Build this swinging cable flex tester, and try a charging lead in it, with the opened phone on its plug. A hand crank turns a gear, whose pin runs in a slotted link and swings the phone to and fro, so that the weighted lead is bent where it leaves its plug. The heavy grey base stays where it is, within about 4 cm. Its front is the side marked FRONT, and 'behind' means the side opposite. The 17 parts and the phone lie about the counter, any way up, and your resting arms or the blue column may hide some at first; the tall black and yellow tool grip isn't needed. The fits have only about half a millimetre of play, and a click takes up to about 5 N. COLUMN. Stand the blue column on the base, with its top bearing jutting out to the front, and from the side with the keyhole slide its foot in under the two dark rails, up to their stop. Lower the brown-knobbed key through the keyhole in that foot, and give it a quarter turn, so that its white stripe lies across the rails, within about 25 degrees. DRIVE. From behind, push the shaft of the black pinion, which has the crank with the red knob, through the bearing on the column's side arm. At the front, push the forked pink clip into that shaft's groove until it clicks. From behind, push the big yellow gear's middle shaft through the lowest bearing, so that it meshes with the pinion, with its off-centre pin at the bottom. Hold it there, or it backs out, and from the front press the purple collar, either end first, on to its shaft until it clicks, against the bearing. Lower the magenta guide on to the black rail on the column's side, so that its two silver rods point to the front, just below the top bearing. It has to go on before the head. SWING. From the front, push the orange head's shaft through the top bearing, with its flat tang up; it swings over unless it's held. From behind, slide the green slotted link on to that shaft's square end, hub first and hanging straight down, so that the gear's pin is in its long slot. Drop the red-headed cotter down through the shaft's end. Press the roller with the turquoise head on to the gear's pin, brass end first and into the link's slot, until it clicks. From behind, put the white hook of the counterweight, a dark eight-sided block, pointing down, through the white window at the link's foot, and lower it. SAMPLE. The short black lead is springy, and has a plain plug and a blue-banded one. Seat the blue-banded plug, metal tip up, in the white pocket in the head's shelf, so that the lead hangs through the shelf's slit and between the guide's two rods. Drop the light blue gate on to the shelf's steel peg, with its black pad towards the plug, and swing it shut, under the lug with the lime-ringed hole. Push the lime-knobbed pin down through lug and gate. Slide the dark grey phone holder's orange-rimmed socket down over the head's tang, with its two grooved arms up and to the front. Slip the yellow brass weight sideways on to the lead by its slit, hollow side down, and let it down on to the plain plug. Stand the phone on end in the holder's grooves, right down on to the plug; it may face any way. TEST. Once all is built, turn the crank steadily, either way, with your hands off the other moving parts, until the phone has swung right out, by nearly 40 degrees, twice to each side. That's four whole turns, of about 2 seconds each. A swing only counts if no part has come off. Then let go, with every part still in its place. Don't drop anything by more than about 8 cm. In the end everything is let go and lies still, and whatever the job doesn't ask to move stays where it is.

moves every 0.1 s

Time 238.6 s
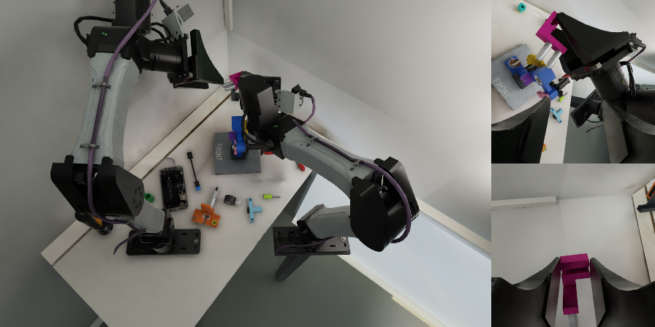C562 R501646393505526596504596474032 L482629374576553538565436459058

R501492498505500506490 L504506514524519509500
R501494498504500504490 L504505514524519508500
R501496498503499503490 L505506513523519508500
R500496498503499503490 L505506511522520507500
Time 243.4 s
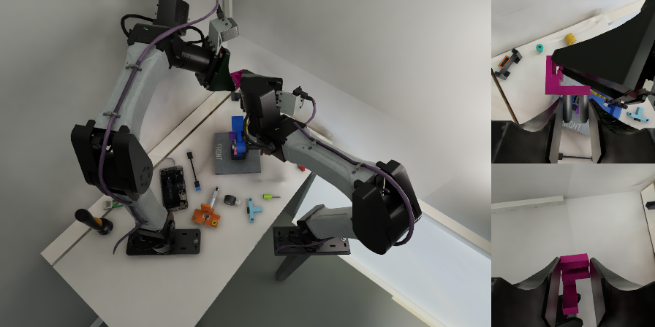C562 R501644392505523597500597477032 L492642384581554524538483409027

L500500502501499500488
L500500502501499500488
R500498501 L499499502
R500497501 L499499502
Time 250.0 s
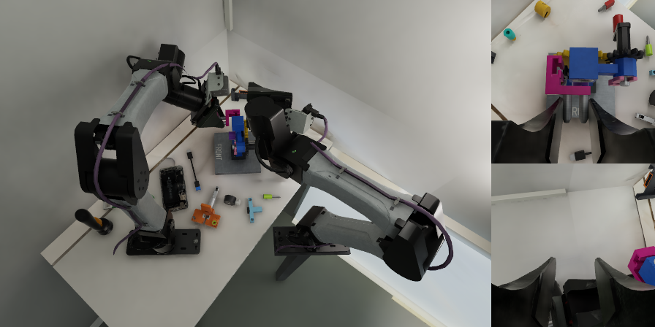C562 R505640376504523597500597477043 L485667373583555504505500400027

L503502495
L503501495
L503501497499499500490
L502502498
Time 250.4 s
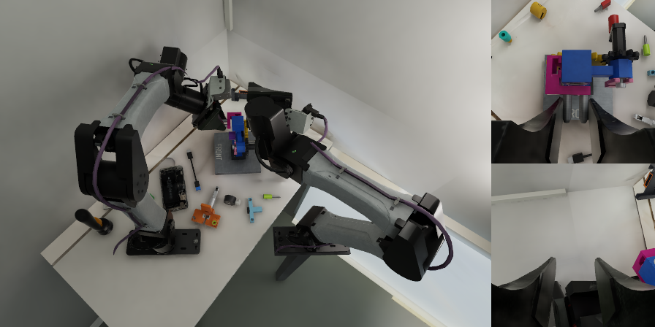C562 R505640376504523597500597477043 L487668371583555503503501400027

L502502499498498501490
L501501499498497501490
L500500500498498501490
L499500500498498501490
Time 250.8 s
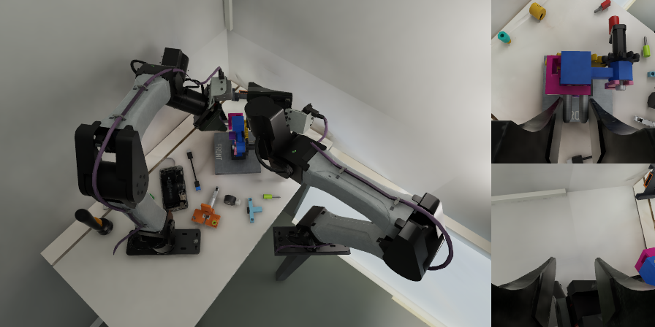C562 R505640376504523597500597477043 L487668371583555503504501400027

L499500500498498501490
hold
L499501500
L499502500
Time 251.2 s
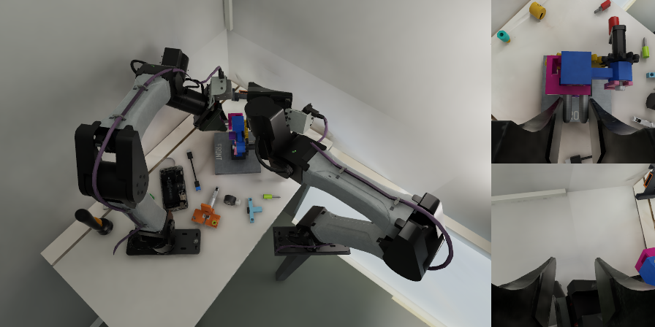C562 R505640376504523597500597477043 L487668371583555503505499400027

L499504500500500501490
L499506500
L499508500
L498509500500501502490
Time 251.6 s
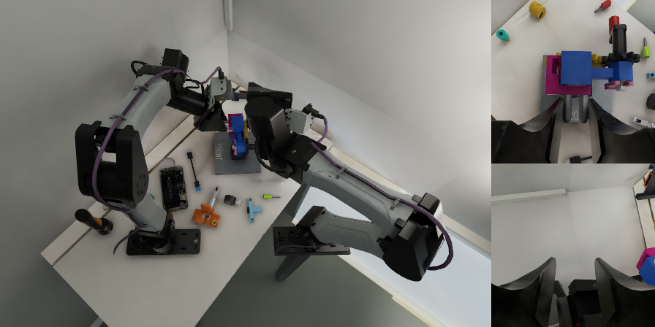C562 R505640376504523597500597477043 L487669371583555504505499400027

L498508500
L498508500
L498508500
L498508499
L498509500
L498508500
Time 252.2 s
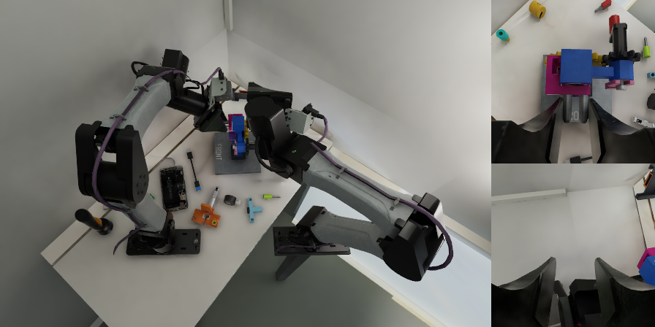C562 R505640376504523597500597477043 L487669371583555504505499400027

L498507500
L498507500
L499506500
L499505500
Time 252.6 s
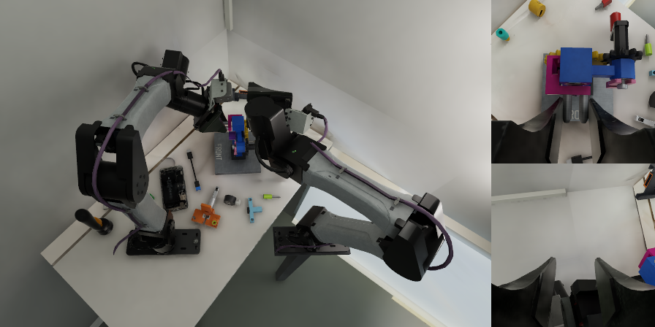C562 R505640376504523597500597477043 L487670371583556504504500400027

L500504500
L500502500
hold
hold
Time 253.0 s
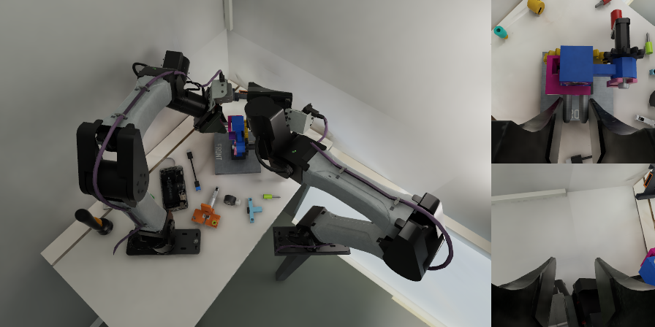C562 R505640376504523597500597477043 L487671371583556503504500400027

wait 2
L500500500
L500501500500499501490
L500504500
L499507499
L499509499
L500508500
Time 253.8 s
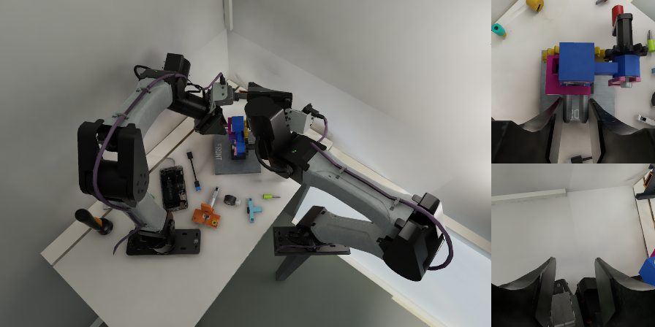C562 R505640376504523597500597477043 L487673371582557503504500400027

L500506500
L500506500
L499507500
L499506500
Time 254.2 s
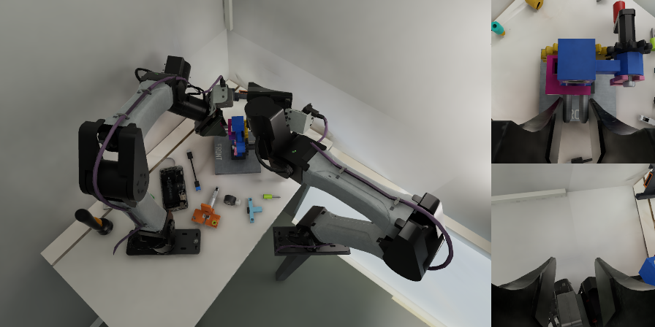C562 R504640376504523597500597477043 L487675371582557504504501400027

L500505500498499501490
L499504500
L499504499
L499504499
L499504499
L499504500
L499504500
L499503499
L499503499
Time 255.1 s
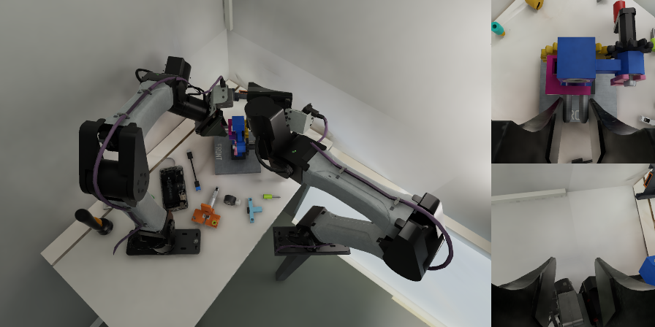C562 R504640376504523597500597477043 L487675371582557504504501400027

L499503499
L499503499
L499503499
L499503499
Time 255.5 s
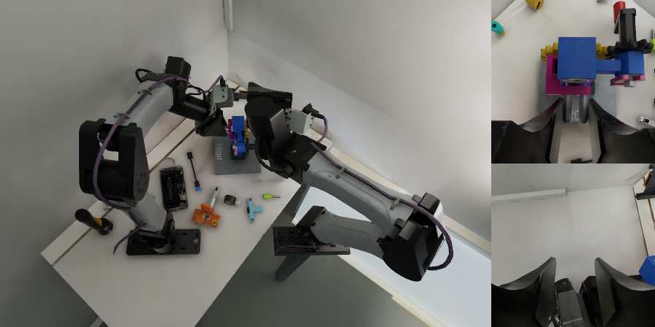C562 R504640376504523597500597477043 L487675371582557504504500400027

L499503499
L500500500500500500514
L501497501500500500514
L502496501500500499511
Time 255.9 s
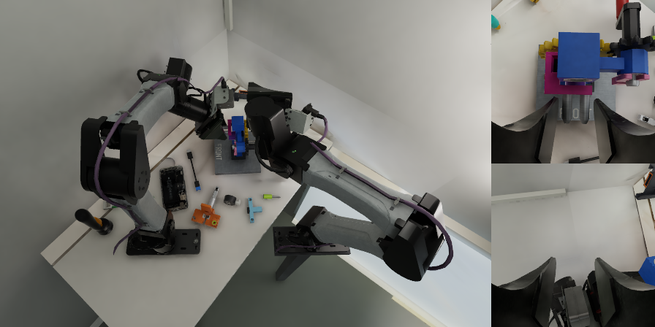C562 R504640376504523597500597477043 L487677371581559503505497400040

L503490501502501498500
L503487501503501497500
L503487501503501497500
L503487501503501496500
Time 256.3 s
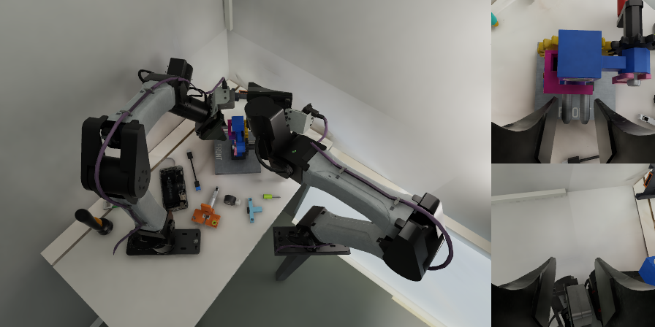C562 R504640376504523597500597477043 L486678371580560503506497400040

L503487501503501496500
L503487501503501496500
L503487501503501496500
L503487501503501496500
L503488501503501496500
L502489502503501497500
L501492501503501498500
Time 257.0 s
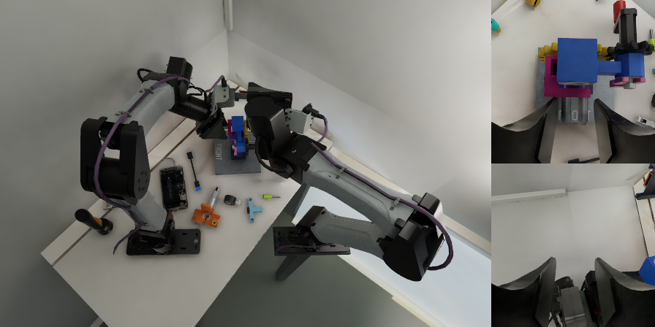C562 R504640376504523597500597477043 L487675371582557503505498400040

L500495501
hold
hold
hold
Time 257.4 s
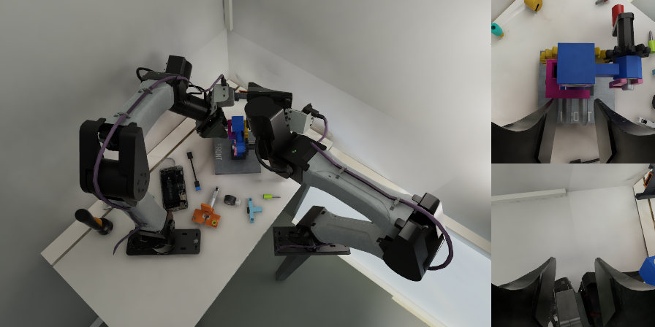C562 R504640376504523597500597477043 L488674371582556503504499400040

hold
hold
hold
R499497497501497499500 L493496501
R497494494502495497500 L487490502
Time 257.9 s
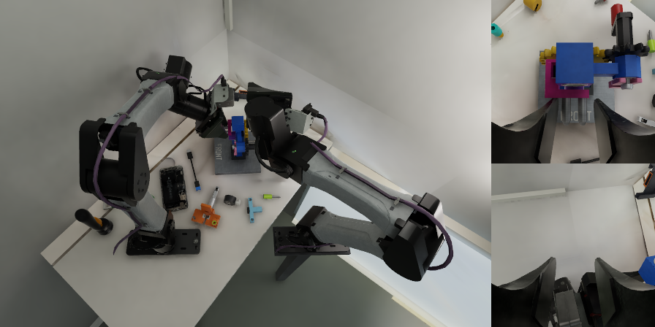C562 R504640375503523597500597477043 L487674371582557503503500400040

R497493492503492495500 L483485502500499500500
R498491491504492494500 L483485500
R498490492505492494500 L486489496
R498490495505493495500 L488491495
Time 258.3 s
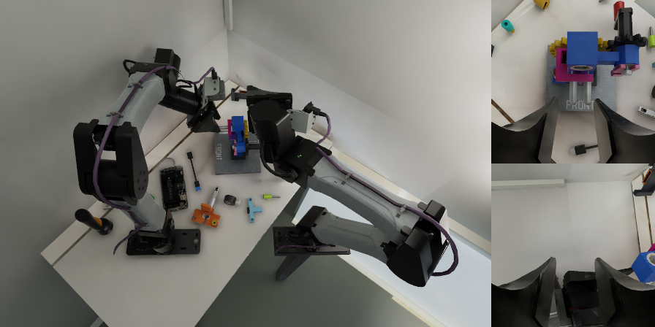C562 R504640373498522598508597479043 L482668372582557505505502400040

R498490496504494496500 L490493496499500500500
R498490497504494497500 L491495496
R499490497504496498500 L494497497
R499490496505494496500 L497497498
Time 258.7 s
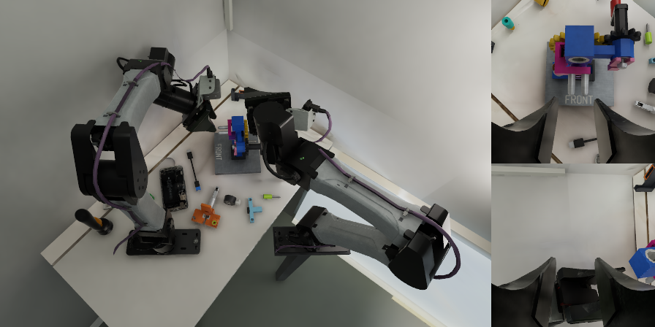C562 R502639372493521598513597480043 L480667371582557505505501400040

R500490494506492493500 L498498499
R499489493507490491500 L499499499
R500488495507492494500
R499489497506495497500
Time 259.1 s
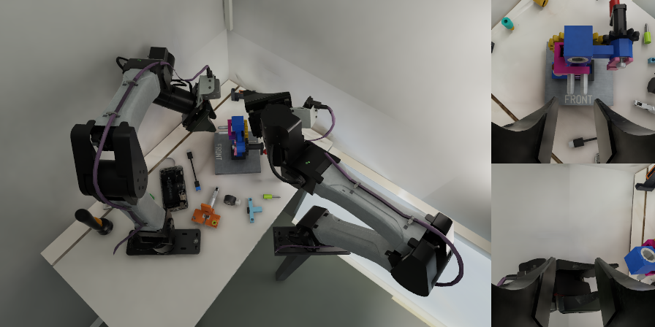C562 R502639370486518597522596485043 L480667371582557504504501400040

R500490499505497499500
R501491500504499500500
R501490501504499501500
R502489501504500501500
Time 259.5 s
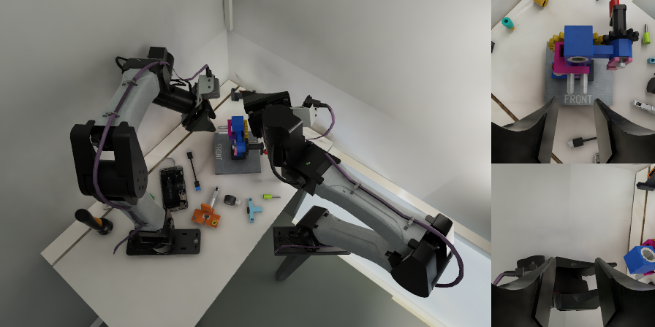C562 R502639369484517597524596487043 L479667371582557504505501400040

R502491501503500502500
R502493500
R501496500
hold
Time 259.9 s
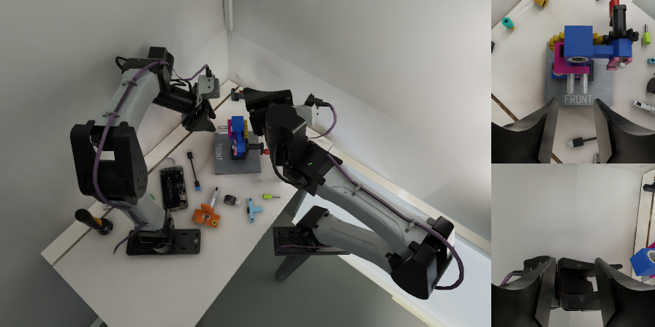C562 R502636370484515598522597489043 L479666371582557504505501400040

hold
hold
R498500496503495494500
R497500492505491488500
R496501488508487484500
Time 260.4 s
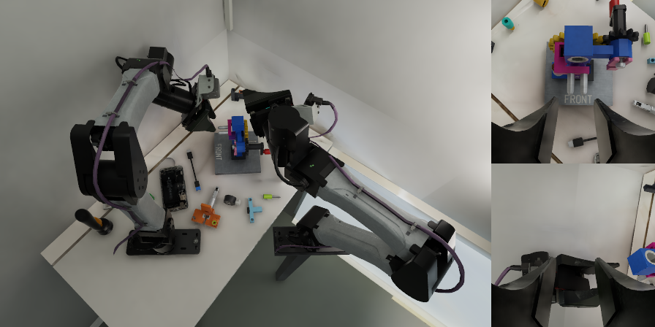C562 R502636368480513597528596493043 L479666371582557504505501400040

R494501487509485481500
R491503486510484480500
R489505486511483479500
R487507486511483479500
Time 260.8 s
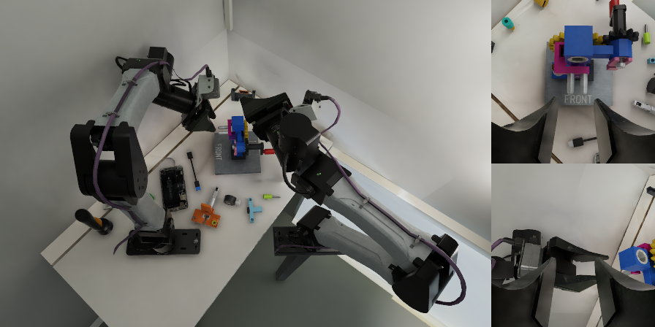C562 R501637364468507594544589508043 L479666371582557504505501400040

R487507486512484479500
R485508486512483479500
R485509486512483479500
R483510486513483480500
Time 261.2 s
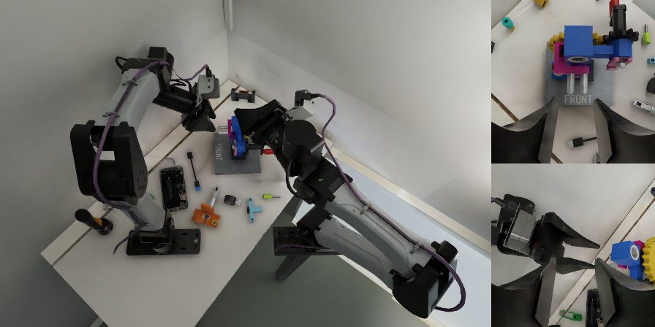C562 R498641360454505589558577526043 L479666371582557504505501400040

R481510485513482480500
R480512485513482480500
R478512484513481481500
R477513484512481482500
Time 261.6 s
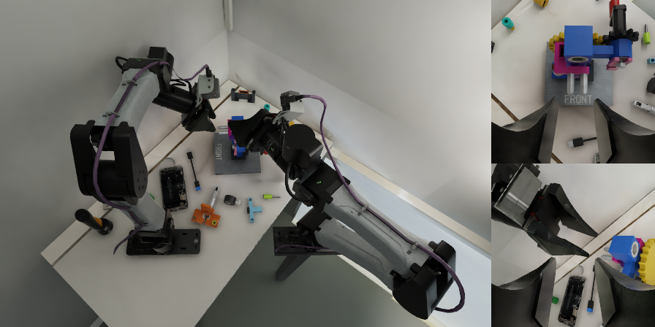C562 R494645356442505581566561544043 L479666371582557504505501400040

R475515484512480482500
R473515484511480482500
R472518484511479482500
R470523485509479482500
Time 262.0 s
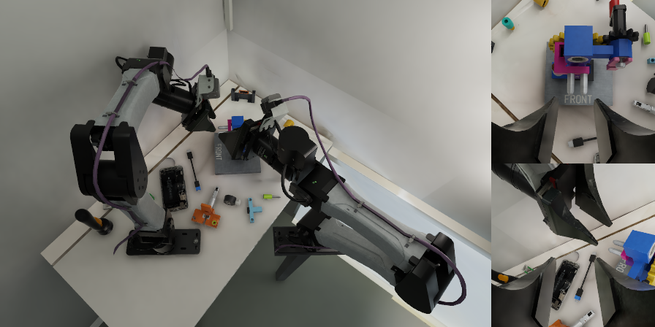C562 R487649352428507569565544562043 L479666371582557504505501400040

R470524485509479482500
R468524484508478483500
R468523484508478483500
R466521485508477484500
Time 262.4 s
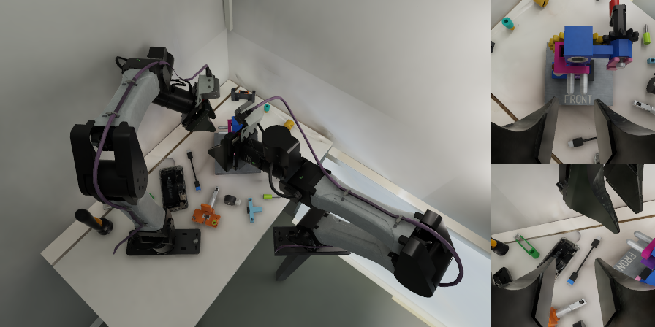C562 R479659347418519554557528577043 L479666371582557504505501400040

R465518485508477486500
R462513486509477488500
R460508487509476490500
R458505488510476492500
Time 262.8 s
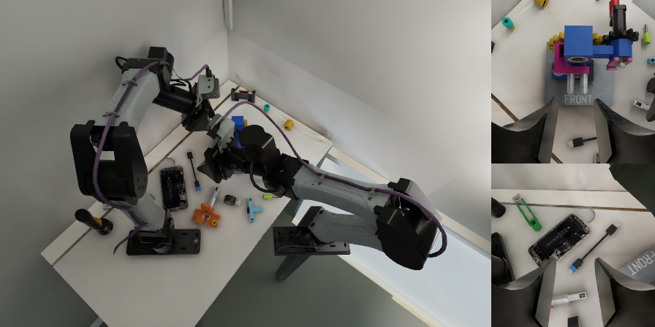C562 R469671343412533535542517589043 L479666371582557504505501400040

R457507488509476492500
R467503490507482495500
R467505491507482496500
R464507491507481496500
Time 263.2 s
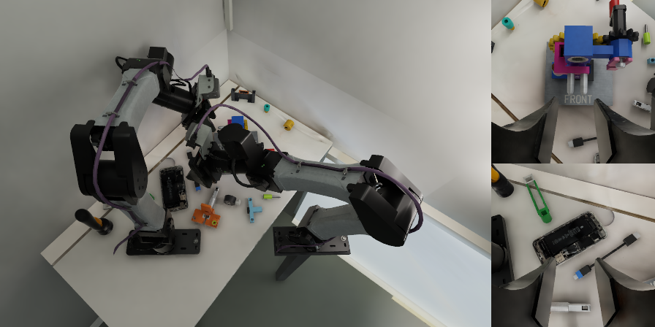C562 R460676339410539521526509596043 L479666371582557504505501400040

R465506492506483497500
R464510490505482497500
R462511489505482497500
R464509491505483498500
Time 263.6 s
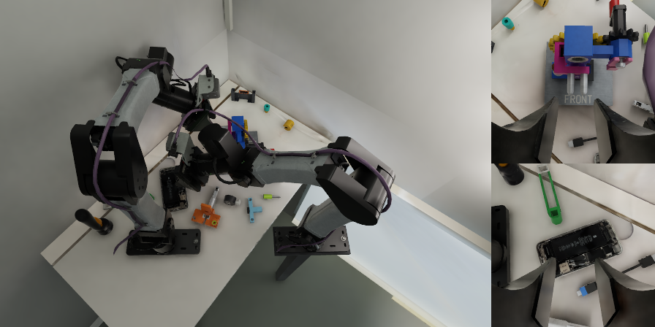C562 R451682336411545507510504599043 L479666371582557504505501400040

R465510490504484498500
R467510490504485499500
R468510491503487499500
R471510491502488499500
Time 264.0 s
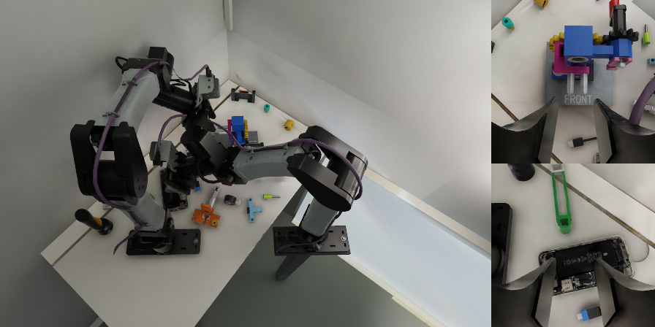C562 R443687334412547498498501600043 L479666371582557504505501400040

R475509492502490499500
R475508493501491500500
R477508493500493500500
R478508493499494499500
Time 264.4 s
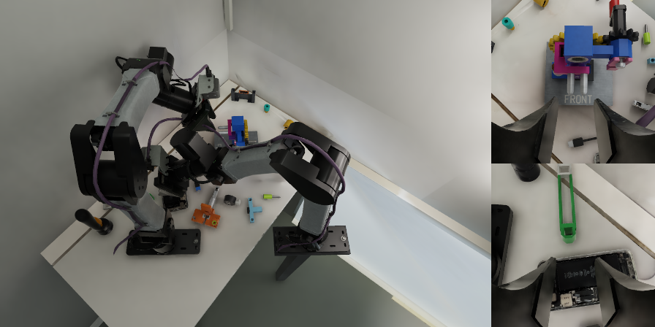C562 R437690333413549493492500600043 L479666371582557504505501400040

R479508493499494499500
R480507493499495499500
R485507493499496499500
R487508493498496499500
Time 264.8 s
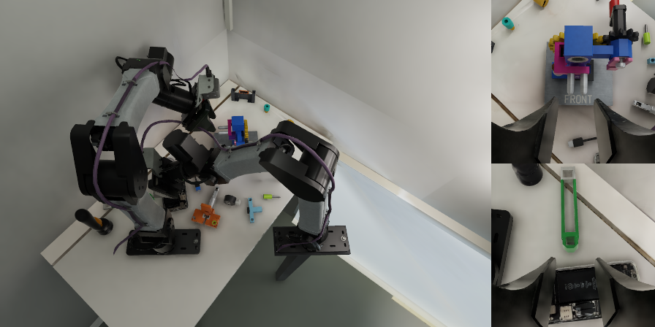C562 R434692332413549490489500599043 L479666371582557504505501400040

R487507494498496499500
R486507494498496499500
R487506494499497499500
R488506493499497499500
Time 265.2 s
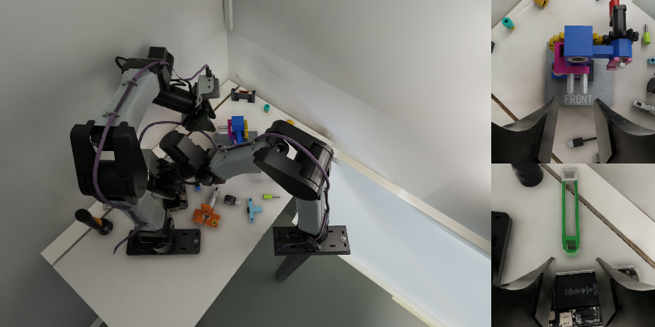C562 R432693331414550489488501599043 L479666371582557504505501400040

R488507493499497499500
R489506495499497499500
R491505496
R492503497
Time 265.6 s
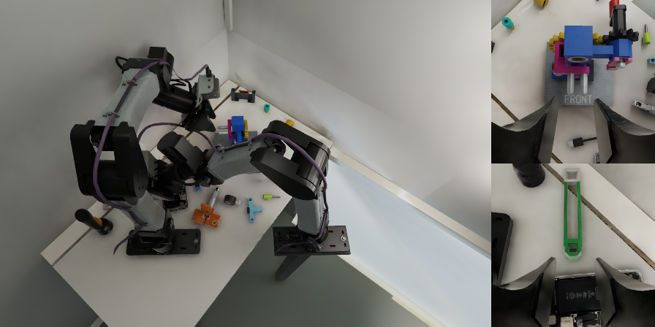C562 R431693331414550488487501599043 L479666371582557504505501400040

R493503496
R493503496
R493504496
R495504496
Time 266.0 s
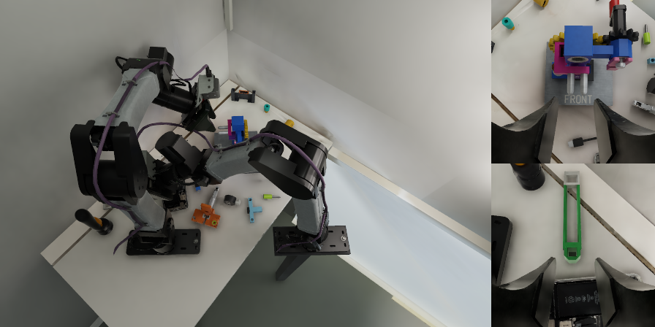C562 R429694331414550488486501599043 L479666371582557504505501400040

R498504496
R500502497
R500501499
hold
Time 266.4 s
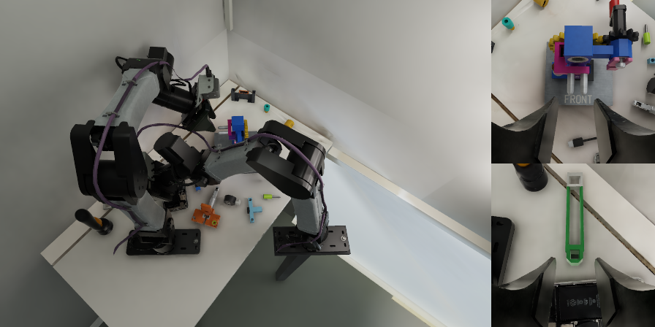C562 R429694330414550486485501599043 L479666371582557504505501400040

R501502499
R502503499
R502503499
R502503499
R502502499
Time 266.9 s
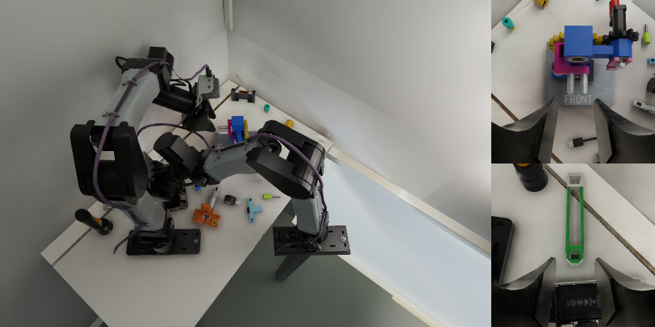C562 R429694330414550486485501599043 L479666371582557504505501400040

R502502500
R501502500
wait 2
R498504500
R496507500
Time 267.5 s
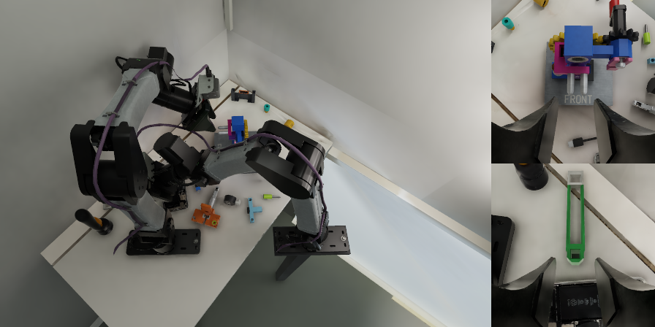C562 R429695330415551486485502599043 L479666371582557504505501400040

R491513500
R487515501
R484512502501501503500
R482506504502502505500
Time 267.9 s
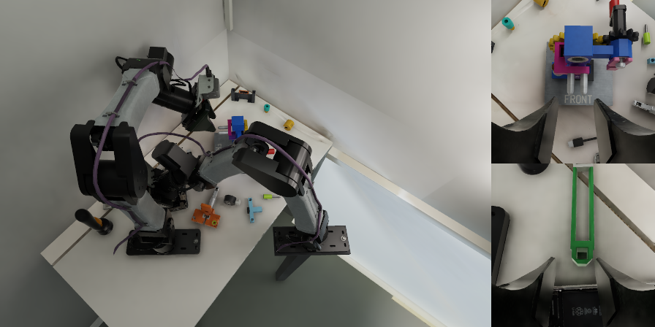C562 R428704328418554483483505598043 L479666371582557504505501400040

R483499506502502506500
R484495508503503506500
R488495507502503505500
R491495506501503504500
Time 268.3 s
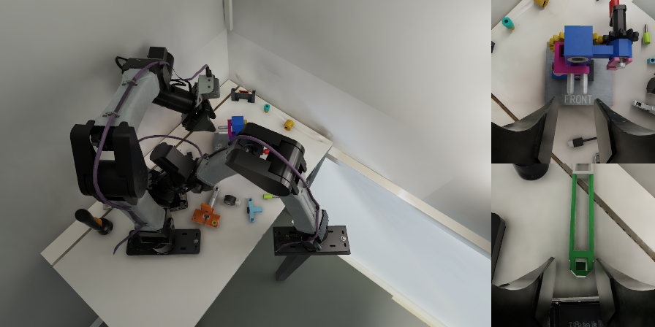C562 R425704328416552483482503598043 L479666371582557504505501400040

R493495506501503503500
R493495506501503502500
R494495506501503502500
R494495506501503502500
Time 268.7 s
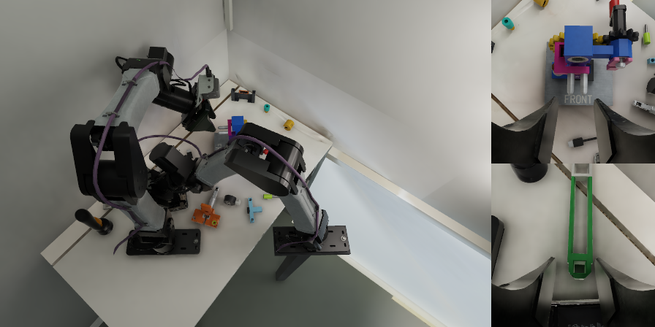C562 R425704328416552484482503598043 L479666371582557504505501400040

R496496505501503502467
R496496504501503502467
R497497503500502502480
R498497502500501501487
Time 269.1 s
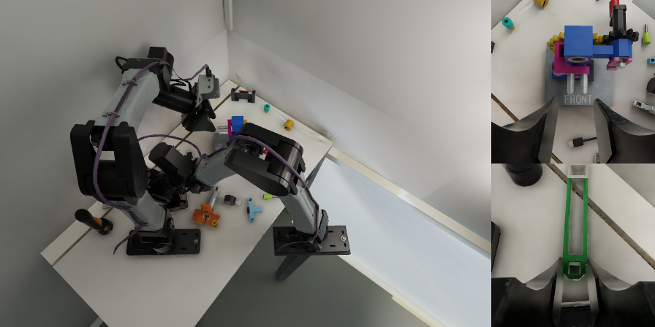C562 R424704329415551486485502599025 L479666371582557504505501400040

R498498501500500501487
R499497501501500501487
R499490501
R500484500
R500473500
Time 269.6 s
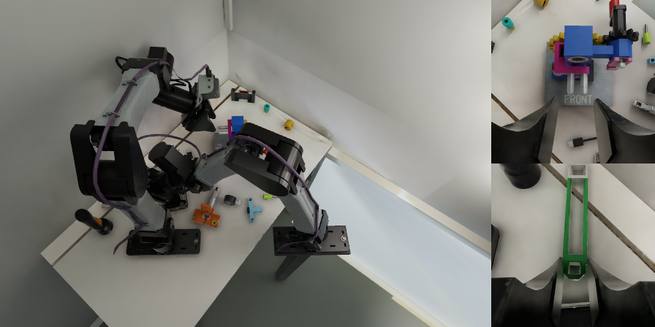C562 R424703329415551486485502599025 L479666371582557504505501400040

R501463499
R502465499
R502469499
R503479498
